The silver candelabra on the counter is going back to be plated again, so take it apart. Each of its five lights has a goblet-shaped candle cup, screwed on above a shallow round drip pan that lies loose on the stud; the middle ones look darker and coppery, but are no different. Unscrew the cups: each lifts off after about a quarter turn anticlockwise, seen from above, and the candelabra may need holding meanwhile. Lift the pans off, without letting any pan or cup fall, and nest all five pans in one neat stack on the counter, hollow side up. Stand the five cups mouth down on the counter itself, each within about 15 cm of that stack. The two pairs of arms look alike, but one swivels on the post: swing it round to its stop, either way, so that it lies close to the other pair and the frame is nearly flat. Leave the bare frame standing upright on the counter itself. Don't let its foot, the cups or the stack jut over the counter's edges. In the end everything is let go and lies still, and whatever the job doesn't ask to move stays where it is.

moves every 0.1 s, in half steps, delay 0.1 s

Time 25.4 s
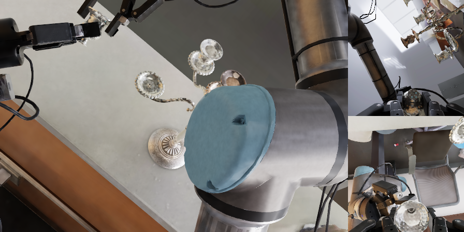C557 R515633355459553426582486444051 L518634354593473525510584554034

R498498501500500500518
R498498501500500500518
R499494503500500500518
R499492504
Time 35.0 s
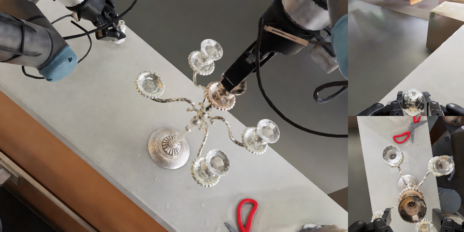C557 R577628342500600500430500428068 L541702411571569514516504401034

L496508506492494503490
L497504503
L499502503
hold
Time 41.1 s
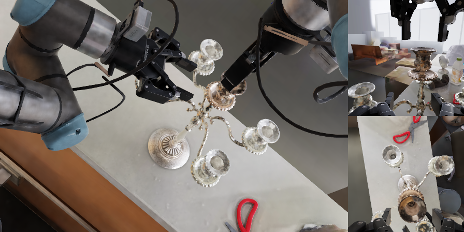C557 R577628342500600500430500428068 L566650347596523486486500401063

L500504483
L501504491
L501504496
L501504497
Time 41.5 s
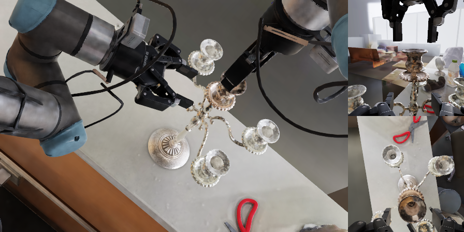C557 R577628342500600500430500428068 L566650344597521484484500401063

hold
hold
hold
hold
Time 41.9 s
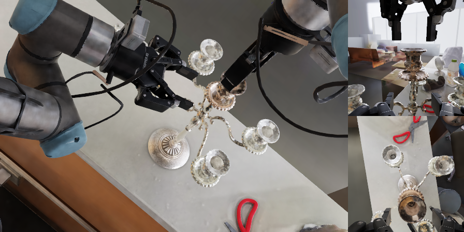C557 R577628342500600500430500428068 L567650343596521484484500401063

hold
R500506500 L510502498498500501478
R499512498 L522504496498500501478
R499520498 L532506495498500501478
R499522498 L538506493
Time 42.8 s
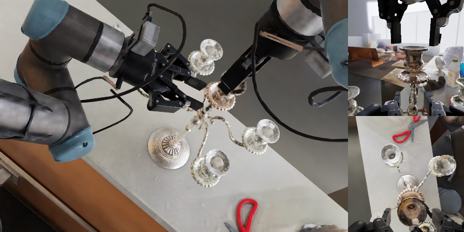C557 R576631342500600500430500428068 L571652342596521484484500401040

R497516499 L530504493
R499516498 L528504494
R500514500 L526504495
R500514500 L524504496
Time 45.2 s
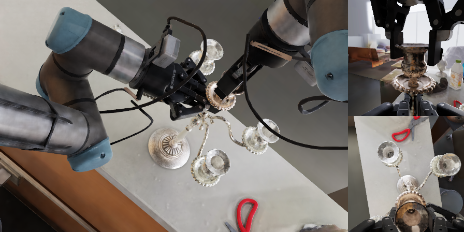C557 R576637342500600500430500428051 L581654340596521484484500401012

R497500499
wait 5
R497500499498484501490
R497500499498466501490
R497500499498450501490
R497500499498440501490
R497500499500434500490
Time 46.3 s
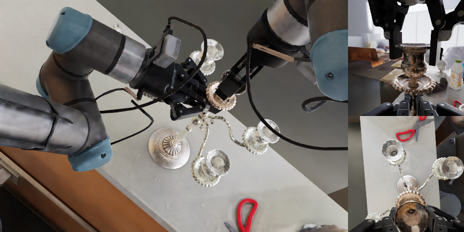C557 R576637341500600500439500421051 L581654340596521484484499401012

R498500501500432500490
R498500501500430500490
R498500501500430500490
R498500501500430500490
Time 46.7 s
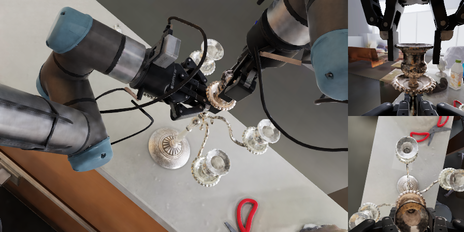C557 R576637341500600500463500407051 L581654340596521484484499401012

R500500500500430500490
R500500500500430500490
R500500500500430500490
R499500498500430500490
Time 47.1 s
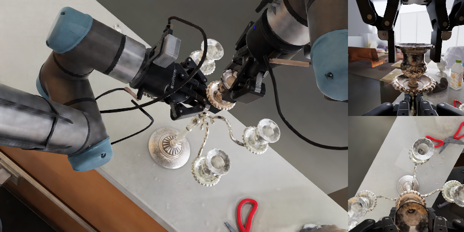C557 R576637341500600500492500400051 L581654340596521484484499401012

R499500498500430500490
R500498500500430500490
R500496500500428500490
R500494500500428500490
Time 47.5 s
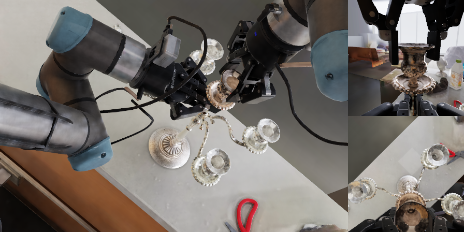C557 R576637341500600500521500402051 L581654341596521484484500401012

R500492500500430500490
R500492500500430500490
R500490500500430500490
R500490500500430500490
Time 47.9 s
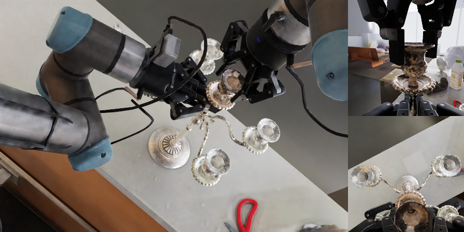C557 R576636341500600500549500413051 L581654341596521484484500401012

R500490500500430500490
R498492501500446500490
R499494503500464500490
R499494503500480500490
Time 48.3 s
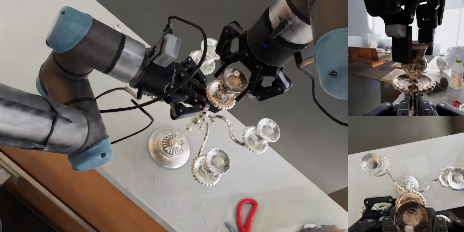C557 R577635341500600500571500429051 L581653341596521484484500401012

R499496503500490500490
hold
hold
hold
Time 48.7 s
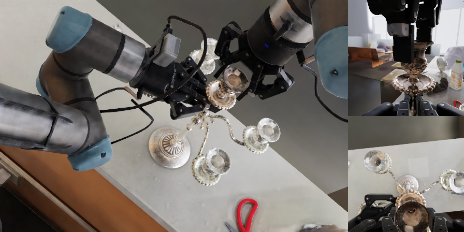C557 R577635341500600500575500434051 L581653341596521484484500401012

hold
hold
R500488500 L499502498500500500540
R500478500 L499502498500500500540
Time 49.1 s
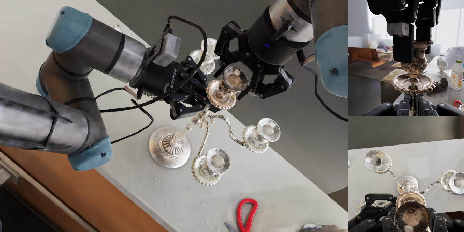C557 R577635341500600500575499434051 L581653341596521484484500401012

R500470500 L497502499500500500540
R500464500 L497502499500500500540
R500462500 L489500500500500500540
R500462500 L482502502501500502529
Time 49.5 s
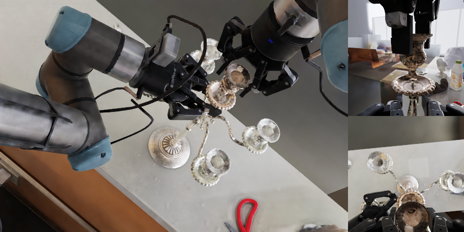C557 R576632341500600500576500435051 L581653340597521484484500401041

R500464500 L474498505501500502513
R500468500 L470498507501500502510
R500470500 L471496508500500500508
R500474500 L473498508
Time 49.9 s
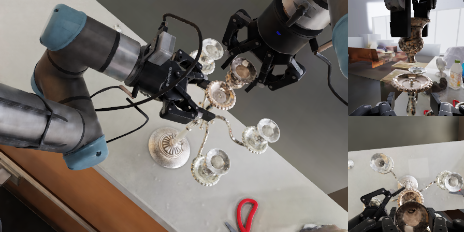C557 R576627341500600500576500435051 L578652341596521484484500401061

R500476500 L475498507
R500478500 L477498506
R500482500 L479498506
R499482498 L481498505
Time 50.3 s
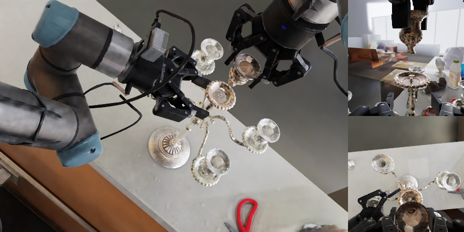C557 R576624341500600500576500435051 L575652341597521484484500401062

R499484498 L482498504
R499486498 L484498504
R500488500 L487500505
R500490500 L487500505
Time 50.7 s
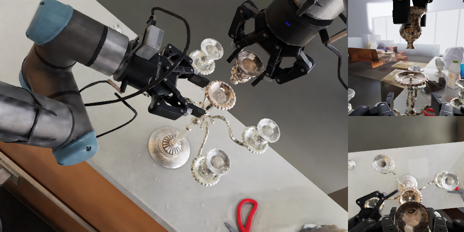C557 R576622341500600500576500435051 L573651341597521484484500401062

R500490500 L489500504
R500490500 L489500504
R500492500 L491500503
R500492500 L491500503
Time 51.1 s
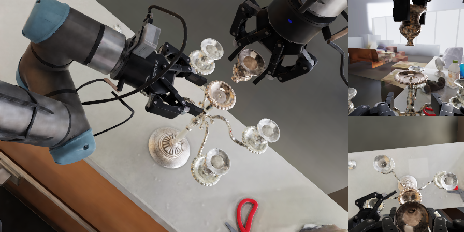C557 R576621341500600500576500435051 L572651342597521484484500401062

R500492500 L491500503
R499492498 L491500503
R499492498 L491500503
R499492498 L491500503
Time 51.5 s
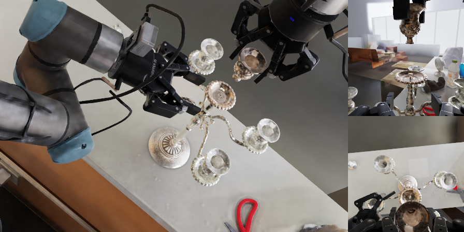C557 R576620341500600500576500435051 L571651342597521484484500401062

R500492500 L493500505
R500492500 L493500505
R500494500 L493500505
R500496500 L493502505
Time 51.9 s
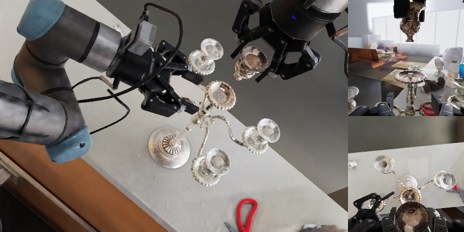C557 R576619341500600500576500435051 L570651342597520484484500401062

L495502504
L497502503
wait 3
L498502501
L494502502506500500500
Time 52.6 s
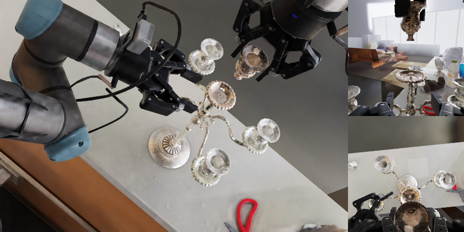C557 R576619341500600500575500434051 L569651342597521484484500401062

L489500504516500496500
L480498509527498492500
L471496515538498486500
L462494518547498483500
L454494519559498481500
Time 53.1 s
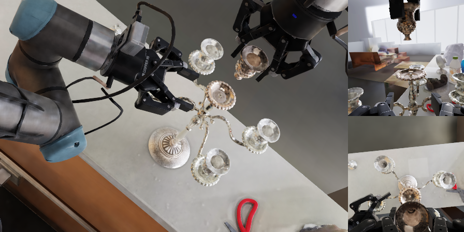C557 R576619341500600500575500434051 L567651343597519486484510402062

L444492522569496479500
L436490523577494478500
L428486524585492475500
L420484525591490475500
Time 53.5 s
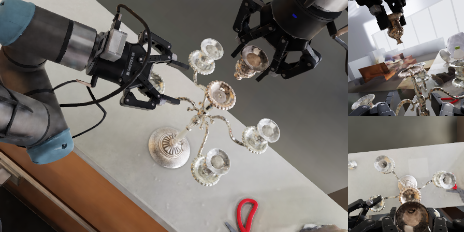C557 R576619341500600500575500434051 L560650346599514492487537408062

L413482525595488476500
L406480524601486478500
L402476523603484479500
L397474521606482480500
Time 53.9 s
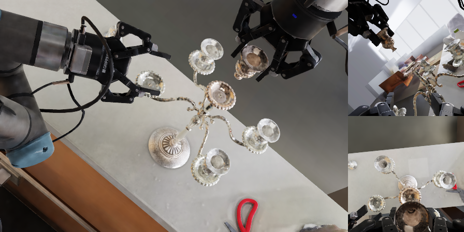C557 R576619341500600500575500434051 L550648349600505500497571429062

L394472518606478482500
L390470515606476482500
L390470513603474486500
L389468511601472486500
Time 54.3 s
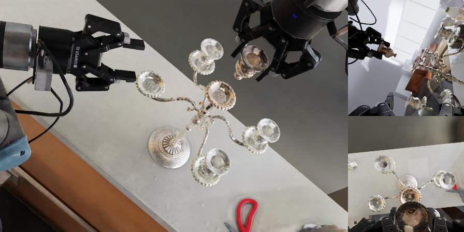C557 R576619341500600500575500434051 L538645351599495509507594467062

L390468508596472488500
L393468505592470490500
L399470503585470492500
L404472501579472495500
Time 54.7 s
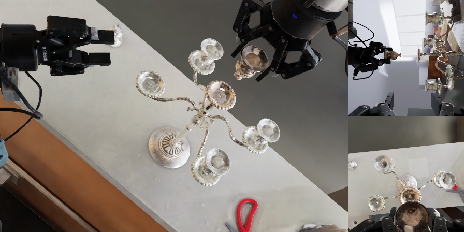C557 R576619341500600500575500434051 L524641352598485516514599508062

L413474500571472495500
L423476498563476496500
L434480499552478498500
L446482498540482498500
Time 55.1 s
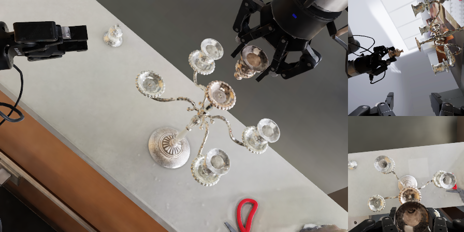C557 R576619341500600500575500434051 L514638352595477521513591539062

L461488499529486498500
L476492498519492499500
L487494498510496498500
L494496500
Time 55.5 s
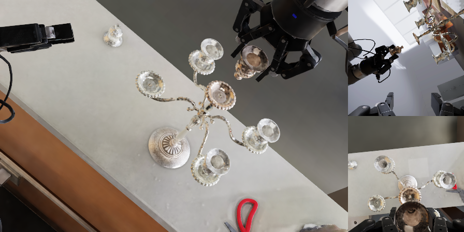C557 R576619341500600500575500434051 L509636352593473524511585552062

L496498499
hold
hold
hold
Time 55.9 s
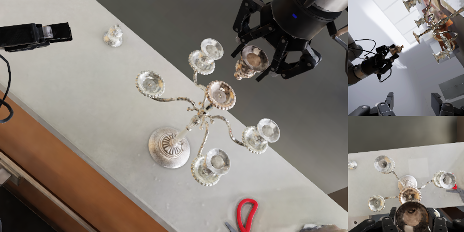C557 R576619341500600500575500434051 L508636352593473524511584554062

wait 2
R492500503497498503490
R470506511488496509490
R436514523473492519490
R395522534458488530490
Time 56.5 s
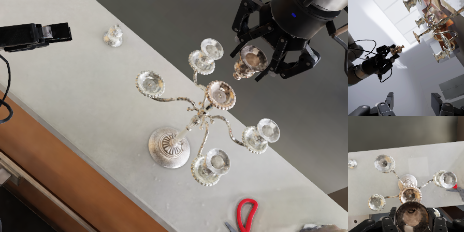C557 R575619342499600498576499435051 L508636352593473524511584554062

R354530545440486541490
R320536549428486548490
R293542552417488552490
R277546549410492552490
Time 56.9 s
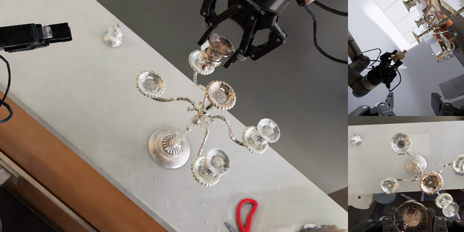C557 R560622346485596476579497439051 L508636352593473524511584554062

R274550546407496549490
R281550542411502543490
R300550535418504537490
R331546528432506529490
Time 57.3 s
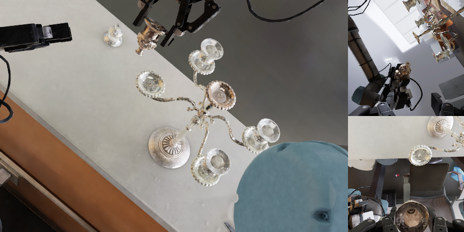C557 R534628352468575442582492443051 L508636352593473524511584554062

R373536521448506521490
R416526514466504512490
R450516508481504507490
R474508503491502503490
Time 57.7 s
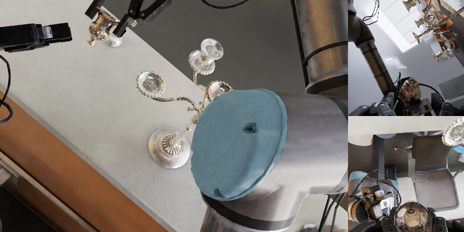C557 R517632355459556428582486444051 L508636352593473524511584554062

R485504501
R492502501
R496502499
hold
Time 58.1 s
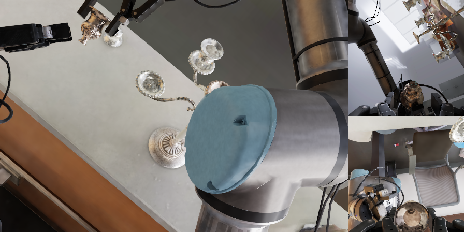C557 R515633355458553426581485444051 L508636352593473524511584554062

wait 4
L513498502
L525496504
L527496505
L532496507500500500492
